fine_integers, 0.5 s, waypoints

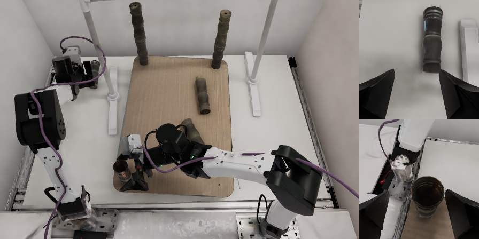R 99 168 213, -27 94 -20, 96 27 -4, 85. L 533 423 86, 83 13 -54, 16 -99 1, 67. Camera -141 -3 961, 50 1 -87, 5 -100 1
9877,16822,21295,-11515,-14657,-8847,8532,53260,42333,8599,-26830,-2248,-14727,6685

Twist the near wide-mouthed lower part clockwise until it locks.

10239,17551,21315,-7709,-16258,-6151,8348,53252,42336,8593,-26827,-2206,-14777,6570
